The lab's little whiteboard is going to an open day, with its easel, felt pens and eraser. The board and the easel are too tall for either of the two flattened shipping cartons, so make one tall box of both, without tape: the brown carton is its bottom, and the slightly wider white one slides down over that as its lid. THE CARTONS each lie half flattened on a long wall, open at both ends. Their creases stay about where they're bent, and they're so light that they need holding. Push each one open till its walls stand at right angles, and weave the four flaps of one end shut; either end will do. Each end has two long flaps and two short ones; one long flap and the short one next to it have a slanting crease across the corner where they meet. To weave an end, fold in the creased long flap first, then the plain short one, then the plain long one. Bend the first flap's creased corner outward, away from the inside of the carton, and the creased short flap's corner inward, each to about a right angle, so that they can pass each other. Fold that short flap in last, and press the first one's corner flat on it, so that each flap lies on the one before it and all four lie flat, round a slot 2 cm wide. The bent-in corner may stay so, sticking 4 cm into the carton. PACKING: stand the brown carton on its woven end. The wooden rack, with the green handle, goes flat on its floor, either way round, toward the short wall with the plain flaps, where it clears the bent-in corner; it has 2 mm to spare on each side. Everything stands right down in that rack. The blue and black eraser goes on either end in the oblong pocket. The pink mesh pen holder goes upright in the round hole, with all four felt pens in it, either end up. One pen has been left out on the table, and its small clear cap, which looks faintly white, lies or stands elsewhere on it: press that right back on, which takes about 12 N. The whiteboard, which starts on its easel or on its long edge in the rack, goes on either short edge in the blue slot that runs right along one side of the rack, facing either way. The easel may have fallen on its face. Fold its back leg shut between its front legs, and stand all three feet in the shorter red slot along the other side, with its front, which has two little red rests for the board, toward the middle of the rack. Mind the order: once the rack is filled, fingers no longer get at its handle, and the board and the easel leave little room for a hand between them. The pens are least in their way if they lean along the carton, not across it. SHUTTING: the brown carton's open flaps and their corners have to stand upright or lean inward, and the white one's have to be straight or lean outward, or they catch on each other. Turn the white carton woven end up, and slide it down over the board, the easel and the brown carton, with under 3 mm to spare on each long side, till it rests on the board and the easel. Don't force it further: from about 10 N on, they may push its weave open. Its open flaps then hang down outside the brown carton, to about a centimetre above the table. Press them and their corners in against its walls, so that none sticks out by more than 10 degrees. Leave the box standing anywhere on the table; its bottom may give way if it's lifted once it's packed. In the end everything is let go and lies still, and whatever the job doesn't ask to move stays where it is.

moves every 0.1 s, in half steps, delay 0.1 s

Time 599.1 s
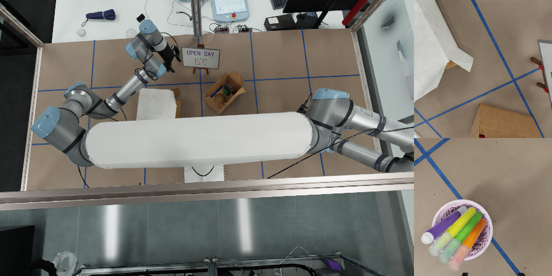C577 R647873356500600499559500581049 L454829434535592481546500589076

R440576540500500500477
R454578530500500500493
R470578518
R482578510
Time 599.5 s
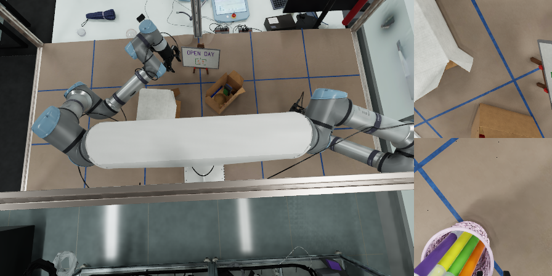C577 R641882360501600500559500581026 L454829434535592481546500589076

R490560506
R492540502
R494524502
R494512500
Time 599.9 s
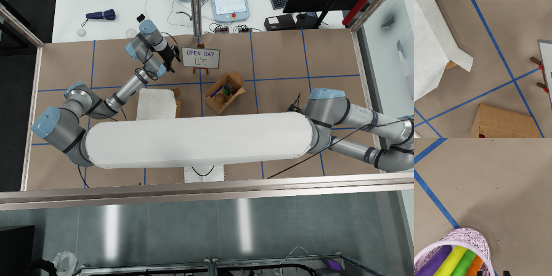C577 R640889361501600500559500581026 L454829434535592481546500589076

R496506500
R496504500
R496502500
hold
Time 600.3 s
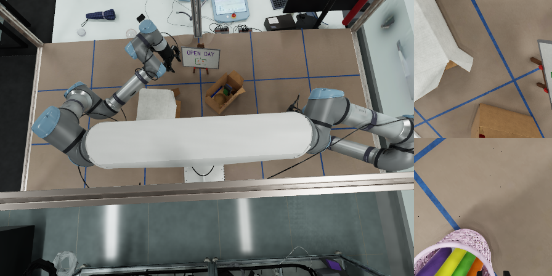C577 R640890361501600500559500581026 L454829434535592481546500589076

hold
hold
hold
hold
R500498500500500500474
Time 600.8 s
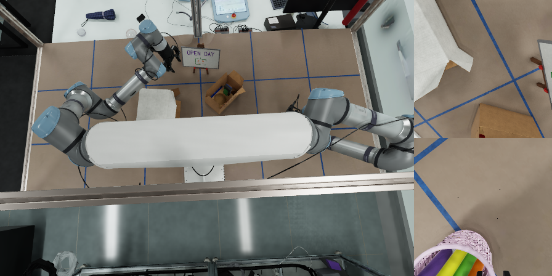C577 R640890361500600500559500581026 L454829434535592481546500589076

R500498500500500500474
R500498500500500500474
hold
R502500500500500500483
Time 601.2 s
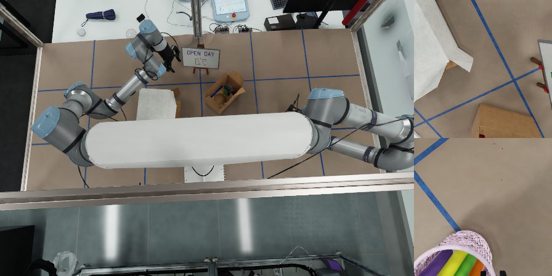C577 R639890361500600500559500581006 L454829434535592481546500589076

R502500500500500500494
R502500500500500500494
R502500500500500500494
hold
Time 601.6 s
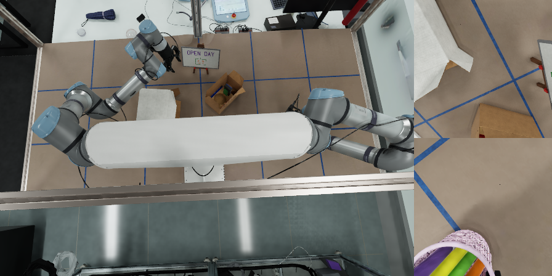C577 R639890361500600500559500581006 L454829434535592481546500589076

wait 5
R498462502
R494424502
R466384516500506500494
R440354528500512500494
R410338542500518500495
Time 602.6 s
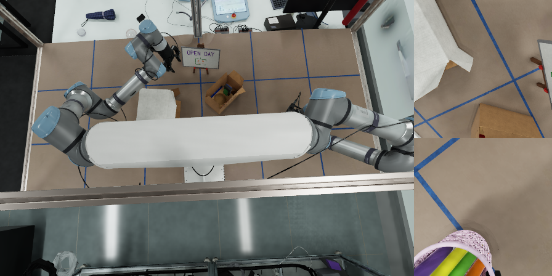C577 R638880362500600500559500580006 L454829434535592481546500589076

R392328552500524500495
R376326558500526500495
R366326562500528502495
R350344570500532502494
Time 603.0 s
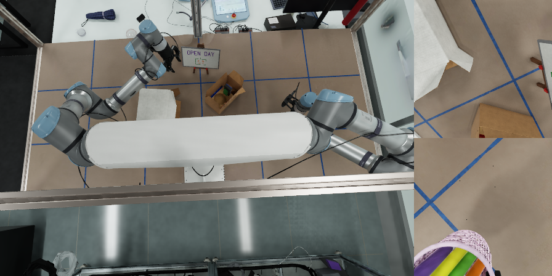C577 R625861368501600500567500574006 L454829434535592481546500589076

R338362576500534500494
R322400582500538500494
R310430588500542500494
R302456590500542500494
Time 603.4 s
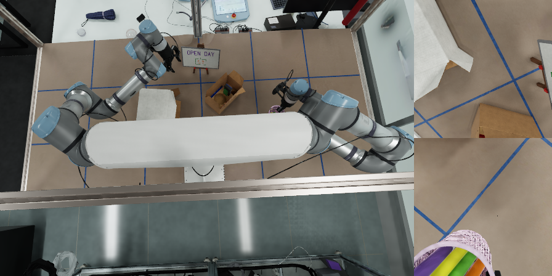C577 R605846378501600499577500564006 L454829434535592481546500589076

R294474594500544500495
R292486594500544500494
R290490596500544500495
R288494596500544500495
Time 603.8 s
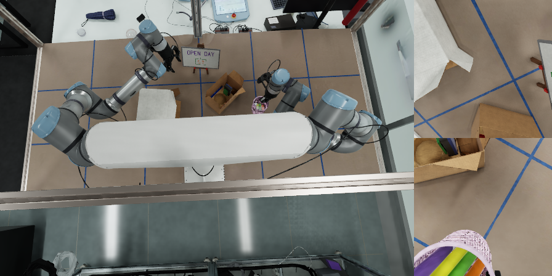C577 R581843390500600499587500548006 L454829434535592481546500589076

R288494596500544500494
R288494596500544500495
R288494596500544500495
R288496596500544500494
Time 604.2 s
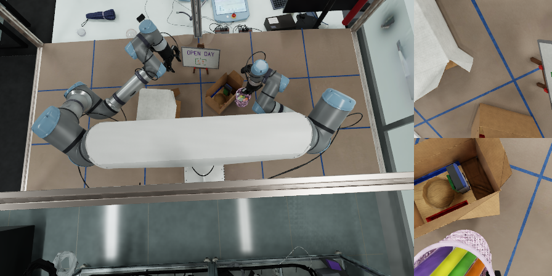C577 R556843402500600499595500532006 L454829434535592481546500589076

R288496596500544500494
R338496572500534500494
R388496548500524500494
R434496524500514500494
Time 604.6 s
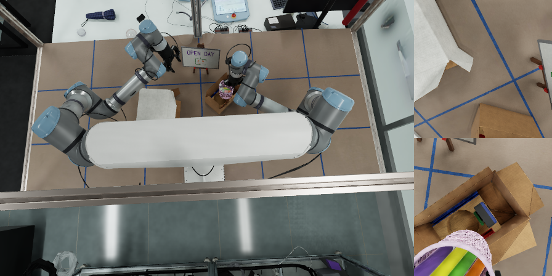C577 R534843412500600499599500516006 L454829434535592481546500589076

R466496510500506500495
R482498504
R490498500
R494498500
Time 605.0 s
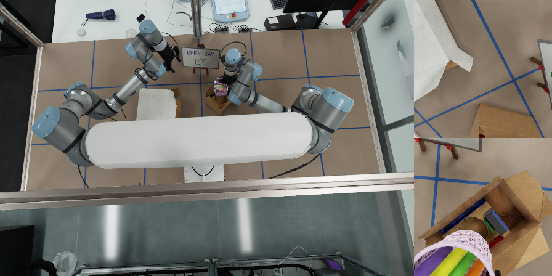C577 R530843414500600499599500513006 L454829434535592481546500589076

hold
hold
hold
hold
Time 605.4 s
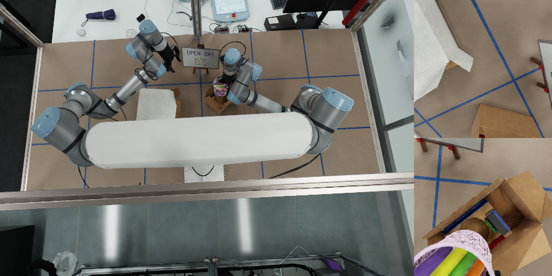C577 R530843414500600499599500513006 L454829434535592481546500589076

hold
R504528500502504502494
R506554500506506504494
R506588502506506504494
R506612502504506504494
R504624502
R504628502
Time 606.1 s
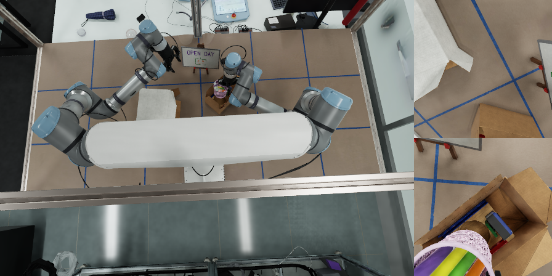C577 R530853414498600502599502511006 L454829434535592481546500589076

R504628502
R504626502
R504616502
R504608502
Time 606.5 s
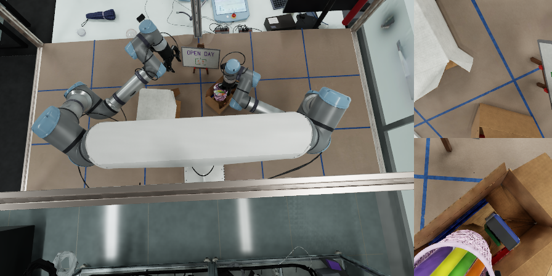C577 R530868414498600502599502510006 L454829434535592481546500589076

R506590502
R506576502
R506564502
R504558502
